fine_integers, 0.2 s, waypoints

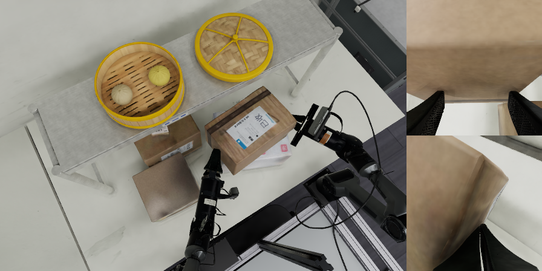R 270 -216 263, 88 47 -5, 44 -79 43, 0. L 270 40 251, 75 -67 -1, 0 1 -100, 66. Camera 114 180 1099, 26 -16 -95, -52 -86 0
27011,-21602,26349,-20106,-10131,-21491,0,26998,3989,25060,-7666,17294,-17140,6633

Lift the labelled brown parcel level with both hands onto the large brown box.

25833,-19308,27914,-18749,-10951,-21650,0,25710,2604,27485,-6493,17100,-17805,6630
